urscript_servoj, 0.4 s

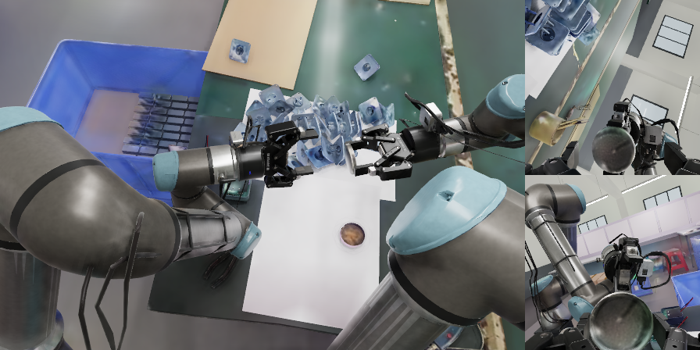R joints 62 -57 81 -35 -46 25, 519 -170 239, -31 94 -13, 91 26 -31, 68. L joints 59 -55 120 -238 -129 72, 521 -93 242, 34 -93 -10, 39 4 92, 88. Camera 126 -41 902, 44 7 -89, 15 -99 0
servoj([1.0898, -0.9874, 1.4092, -0.6061, -0.8091, 0.4431]) # right
rq_move(58) # right
servoj([1.0277, -0.9593, 2.0993, -4.1522, -2.2443, 1.2589]) # left
rq_move(0) # left

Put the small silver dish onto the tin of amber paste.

servoj([1.1451, -0.9470, 1.3364, -0.3791, -0.7444, 0.3074]) # right
rq_move(87) # right
servoj([0.9721, -0.9311, 1.9912, -4.2020, -2.2287, 1.2580]) # left
